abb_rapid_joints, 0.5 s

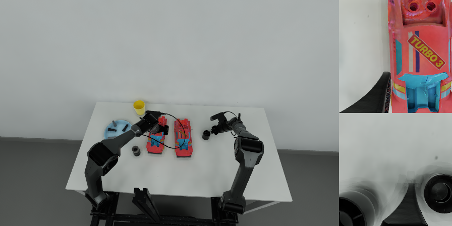R joints -8 122 -73 34 28 -66, 460 -308 16, 41 20 -89, 47 -88 1, 55. L joints -36 109 -84 10 53 -38, 369 70 116, 31 -2 -95, -7 -100 0, 99. Camera -134 -39 1023, 57 3 -82, 5 -100 -1
T_ROB_R: MoveAbsJ [-7.8,122.2,-73.0,33.8,28.4,-65.8], vmax, fine, tool0;
T_ROB_R: g_MoveTo 54.6;
T_ROB_L: MoveAbsJ [-36.3,109.5,-84.4,10.3,53.4,-38.3], vmax, fine, tool0;
T_ROB_L: g_MoveTo 99.1;

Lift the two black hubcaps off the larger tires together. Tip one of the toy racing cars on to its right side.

T_ROB_R: MoveAbsJ [-8.1,119.4,-73.6,30.8,31.4,-62.6], vmax, fine, tool0;
T_ROB_R: g_MoveTo 55.6;
T_ROB_L: g_MoveTo 99.8;
